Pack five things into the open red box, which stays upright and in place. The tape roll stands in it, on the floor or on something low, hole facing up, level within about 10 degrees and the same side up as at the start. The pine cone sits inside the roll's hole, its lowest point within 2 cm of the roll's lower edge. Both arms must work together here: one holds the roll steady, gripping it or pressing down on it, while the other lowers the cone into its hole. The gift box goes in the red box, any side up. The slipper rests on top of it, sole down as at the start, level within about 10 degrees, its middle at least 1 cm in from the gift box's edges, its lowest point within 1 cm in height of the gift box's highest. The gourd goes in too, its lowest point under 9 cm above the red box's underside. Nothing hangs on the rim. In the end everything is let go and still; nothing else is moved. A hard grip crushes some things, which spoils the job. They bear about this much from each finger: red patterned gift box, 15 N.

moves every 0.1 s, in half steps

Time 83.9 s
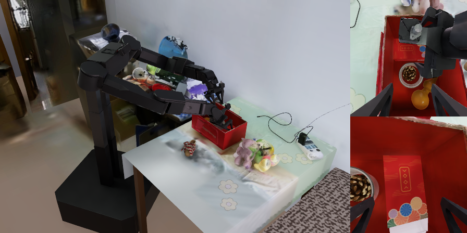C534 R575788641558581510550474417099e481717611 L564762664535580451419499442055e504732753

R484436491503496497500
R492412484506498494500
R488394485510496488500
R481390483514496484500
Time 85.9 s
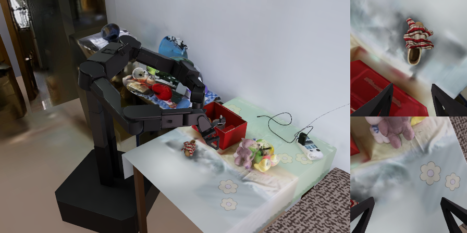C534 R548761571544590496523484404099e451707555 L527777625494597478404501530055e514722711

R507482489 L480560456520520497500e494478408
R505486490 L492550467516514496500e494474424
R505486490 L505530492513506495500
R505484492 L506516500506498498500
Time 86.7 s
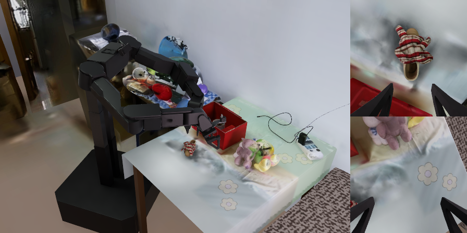C534 R549760569545589495522483404099e452706555 L524784619494599487408500539055e513719699

L504508505
L503506503
hold
hold
hold
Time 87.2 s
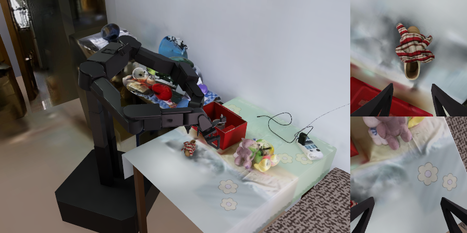C534 R549760570545589495522483404099e452706555 L525784620495599488408500539055e513719698

L498518501501500502513
L497532499501500502513
L495542498503498501508
L486548497
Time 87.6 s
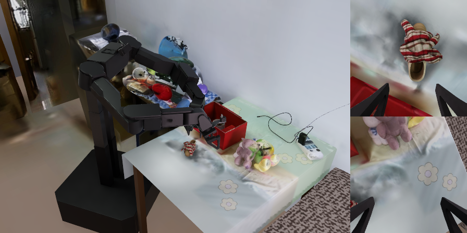C534 R549760570545589495522483404099e452706555 L527788619496599488407501537067e513720697

L482552496
L486550497
L489532498
L487530498
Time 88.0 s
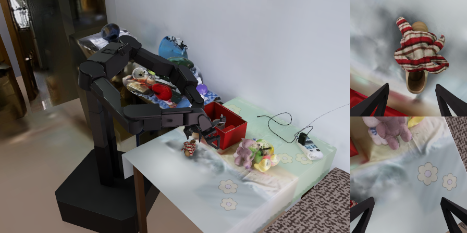C534 R549760569545589495522483404099e452706555 L526794619496599488407501537067e511723695

L488530496
L486532497
L484524497
L487520498
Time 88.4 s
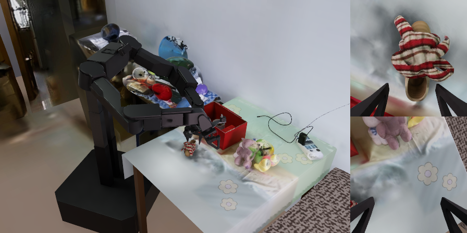C534 R549760569545589495522483404099e452706555 L526798619496599488407501537067e511724694

L489522498
L487526498
L484528497
L486526497
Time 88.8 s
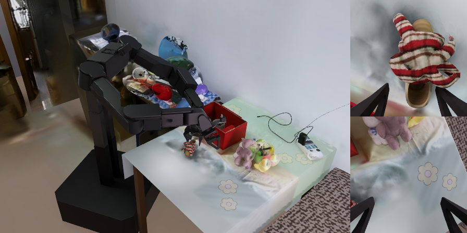C534 R549760569545589495522483404099e452706555 L526801619496599488407501537067e510725693

L486518497
L487512498
L486510497
L486510497
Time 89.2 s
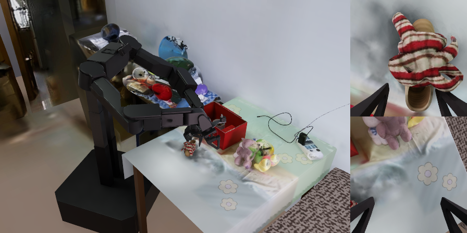C534 R549760569545589495522483404099e452706555 L526802619496599488407501537067e510725692

L487510498
L489508498
L495504498
hold
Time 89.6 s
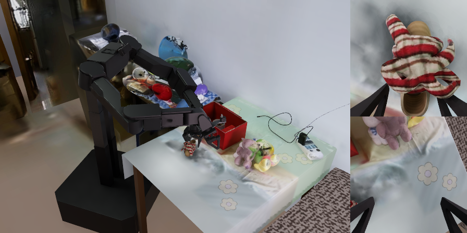C534 R549760569545589495522483404099e452706555 L525803618495599488407500537067e509726692

hold
hold
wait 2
L501500502500498500495
L501500502500498500495
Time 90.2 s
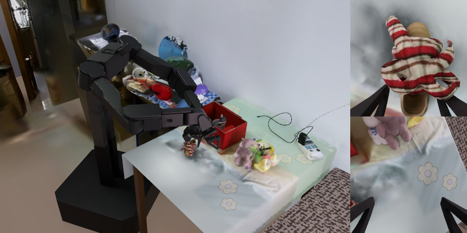C534 R549760569545589495522483404099e452706555 L525803618495599488407500537064e509726692

L498500501500500500490
L499500503500500500490
L498500501498500501490
L499500503500500500490
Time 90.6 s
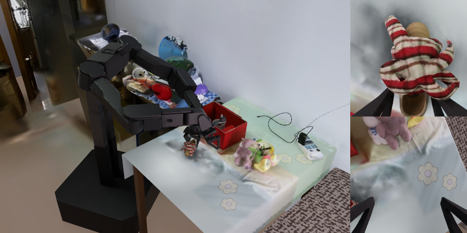C534 R549760569545589495522483404099e452706555 L524803618495599488407500537048e509726692

L497498499500500500490
L499498498500500500490
L500498500498500501490
L500498500500500500490
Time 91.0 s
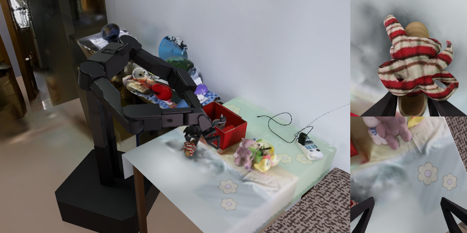C534 R549760569545589495522483404099e452706555 L524803618495599488407500538039e509726692

L497498499500502500495
L500500500500500500495
L499474498498500501495
L499452498500500500505
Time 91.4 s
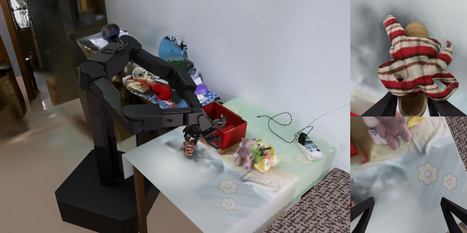C534 R549760569545589495522483404099e452706555 L523802618494599490408498538039e510726693

L509428501497490499500
L523414504496478499500
L534406507493464498500
L539410507495454498500
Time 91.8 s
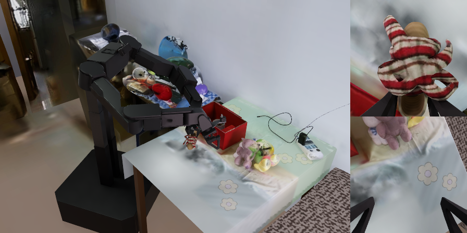C534 R549760569545589495522483404099e452706555 L525790620494599489401496516039e512724700

L533418509494454500500
L535422509493454498500
L543426514493454498500e518452532
L549430516493454498500e520442527
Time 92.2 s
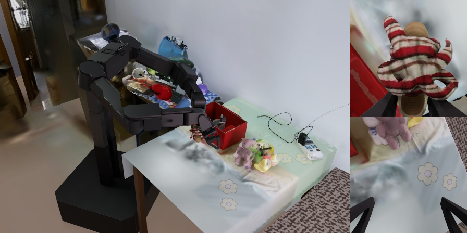C534 R549760569545589495522483404099e452706555 L530779622496599484402492480039e514722706

L565434525501454491500
L557444522499452496500
L552452520496452499500
L556450520494452500500e510454511
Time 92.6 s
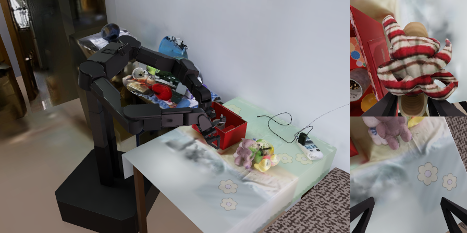C534 R549760569545589495522483404099e452706555 L539772626501599483416492447039e515717709

L564450524496450499500e512446509
L577450530501452491500
L569464526499450496500
L570474528497446499500
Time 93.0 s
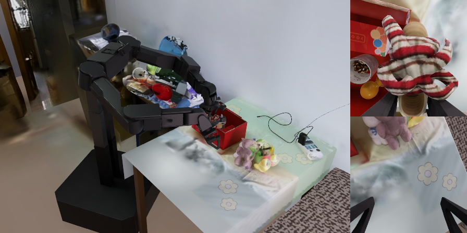C534 R549760569545589495522483404099e452706555 L549767631506599484439491421039e517712709

L570472522497446499500e503464486
L566468518497448497500e504460482
L563466515500450494500
L555476510497450497500
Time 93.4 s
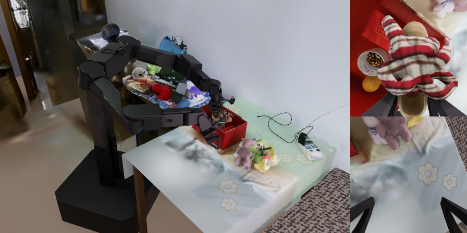C534 R549760569545589495522483404099e452706555 L560764636512598487472490404039e517708707

L549484506496448499500
L547484506496448499500
L540488505496448499500
L537488503496448499500
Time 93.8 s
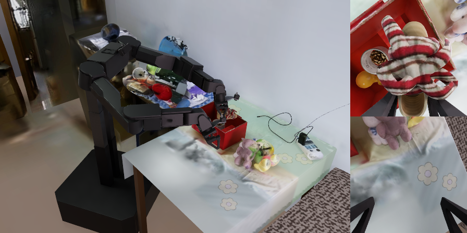C534 R549760569545589495522483404099e452706555 L567764638517598490504489401039e516709701

L528502501496458501500
L519516499496468501500
L509514501497482503500
L503508501499494504500
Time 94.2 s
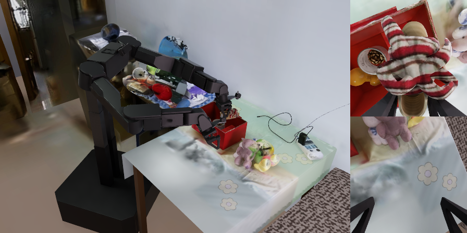C534 R549760569545589495522483404099e452706555 L571765638519598491525486404038e514709695

L501506502
hold
hold
hold
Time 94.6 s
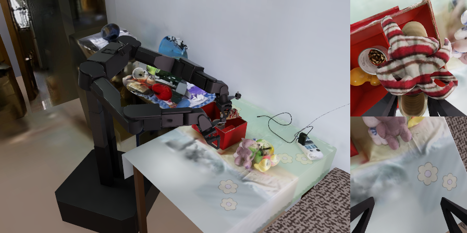C534 R549760569545589495522483404099e452706555 L571765639519598492526487404038e514709695

hold
hold
hold
hold
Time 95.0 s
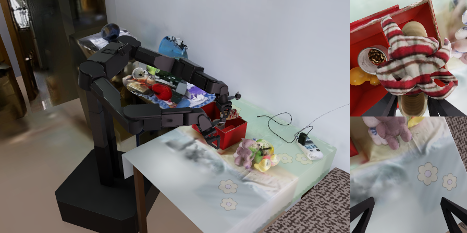C534 R549760569545589495522483404099e452706555 L571766639518598492527487404039e514710695

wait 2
L494508502
L487518505498498501500
L489536504
L489548500
L496560506
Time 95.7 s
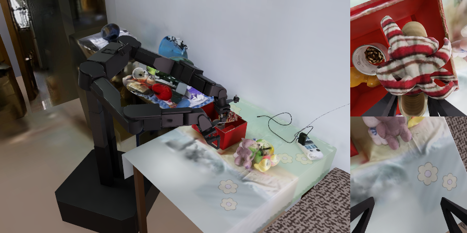C534 R549760569545589495522483404099e452706555 L569772638519598491527486405039e514714695

L500564506
L498550507
L492544503
L497536499
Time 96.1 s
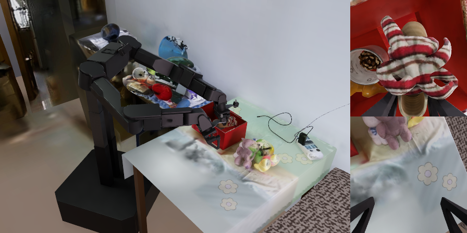C534 R549760569545589495522483404099e452706555 L570780639519598491527486405039e512719694

L496538501
L495540504
L497528503
L497520503
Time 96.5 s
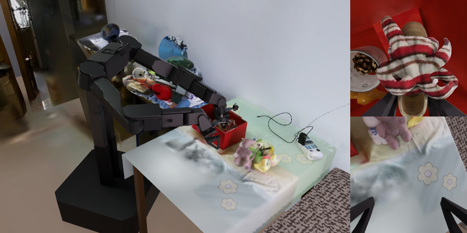C534 R549760569545589495522483404099e452706555 L569785639518598492527487405039e511721693

L498518501
L496524501
L494526502
L494526502
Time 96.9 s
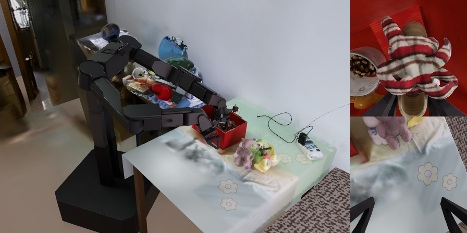C534 R549760569545589495522483404099e452706555 L569787639518598491527487405039e511722692

L497522503
L496516501
L496510501
L496508501
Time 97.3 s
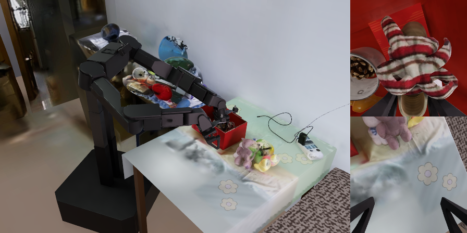C534 R549760569545589495522483404099e452706555 L569789639518598492527487405039e510722692

L496506499
L496506499
L497506499
L497506499
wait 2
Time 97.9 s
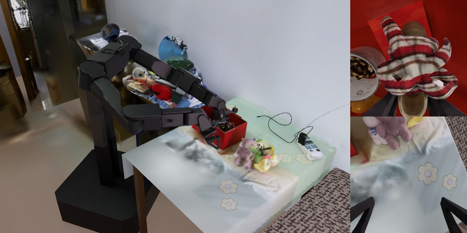C534 R549760569545589495522483404099e452706555 L569790639518598492528487405039e510723692

hold
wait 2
L500500500500500500524
L500500500500500500524
L500500500500500500515
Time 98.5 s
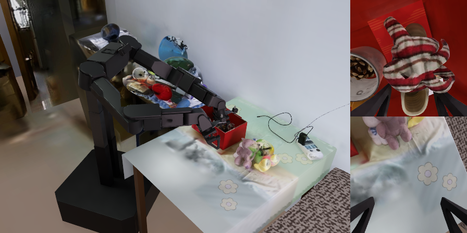C534 R549760569545589495522483404099e452706555 L569790639518598492528487405060e510723692

hold
hold
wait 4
L500476500
L500452500
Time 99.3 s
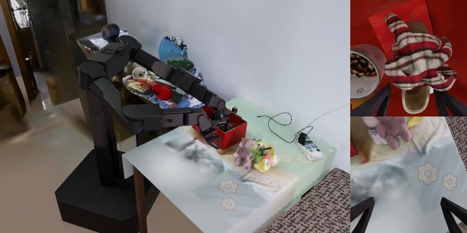C534 R549760569545589495522483404099e452706555 L568790639517598492528487405061e510723692

L497424503
L495408515499502492500
L488390532498504490500
L470384534498506490500
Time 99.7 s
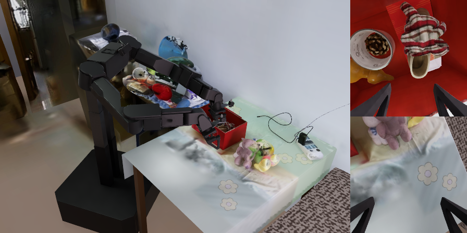C534 R549760569545589495522483404099e452706555 L562779641513599492530488405061e513721700

L457382533500508487500
L449382529498508490500
L472420517498508490500
L501458508500506489500
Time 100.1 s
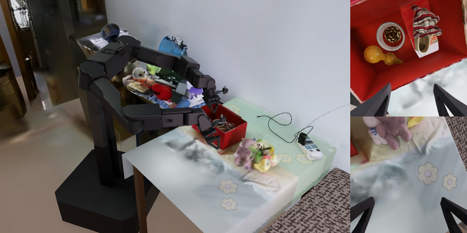C534 R549760569545589495522483404099e452706555 L553761647517598491527486405061e517713711

L501490504
L506492506
L505494507
L505494509
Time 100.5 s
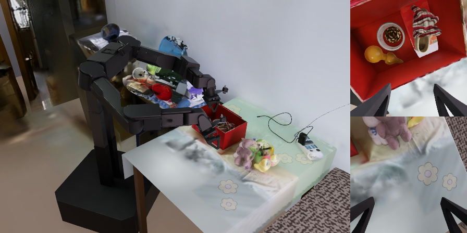C534 R549760569545589495522483404099e452706555 L553760647517598491527487405061e517712711

L504494505
L503496503
L501498504
L501498504
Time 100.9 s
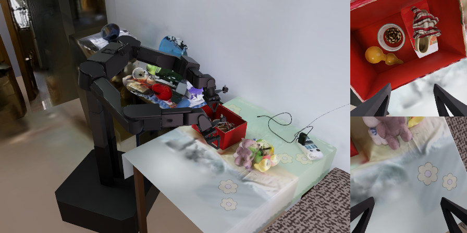C534 R549760569545589495522483404099e452706555 L553760647517598491527487405061e517712711

hold
L503498503
hold
hold
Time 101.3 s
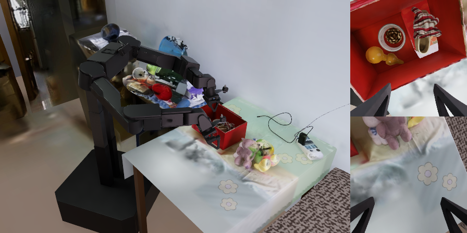C534 R549760569545589495522483404099e452706555 L553759647517598491527487405061e517712712

hold
hold
hold
hold
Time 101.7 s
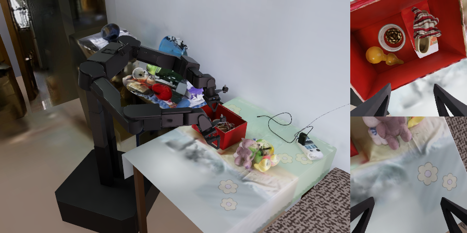C534 R549760569545589495522483404099e452706555 L553759647517598491527487405061e517712712

hold
hold
hold
hold
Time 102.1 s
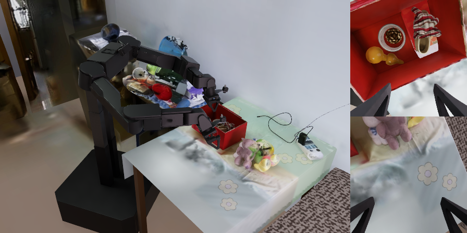C534 R549760569545589495522483404099e452706555 L553759647517598491527487405061e517712712

hold
hold
hold
hold
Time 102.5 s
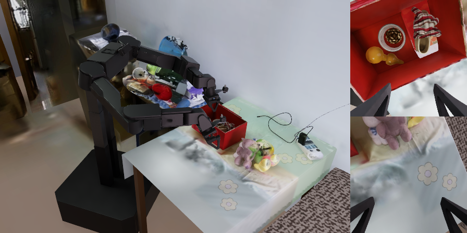C534 R549760569545589495522483404099e452706555 L553759647517598491527487405061e517712712

done
